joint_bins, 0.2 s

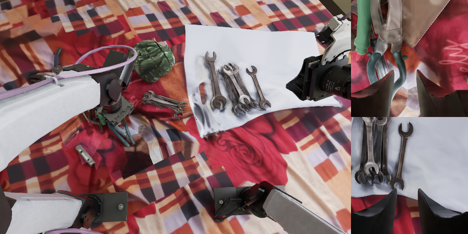R joints -32 78 58 -36 -31 -41, 306 -346 166, 67 17 -72, 29 -96 4, 29. L joints -19 100 55 -43 -17 -65, 266 157 31, 13 26 -96, 72 -68 -9, 31. Camera 104 -8 584, 27 -3 -96, -4 -100 2

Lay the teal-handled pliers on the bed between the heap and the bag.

129 128 127 128 128 128 87 127 129 128 129 127 127 59
